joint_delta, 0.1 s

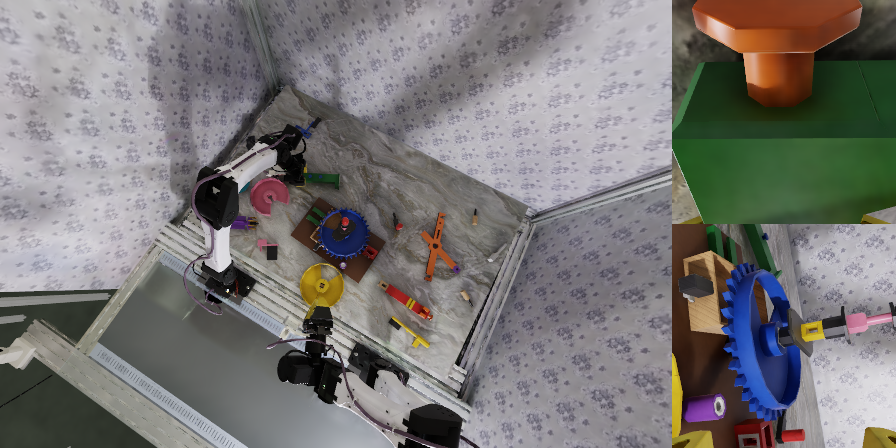R joints 104 71 28 -2 73 -30, 95 -29 155, 87 44 -21, 31 -17 94, 49. L joints 0 126 95 -50 17 -116, 452 263 17, 14 -28 -95, 90 44 0, 32. Camera 168 -44 942, 20 11 -97, 50 -87 0

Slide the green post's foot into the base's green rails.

R500500500500500500501 L500493512481500500468
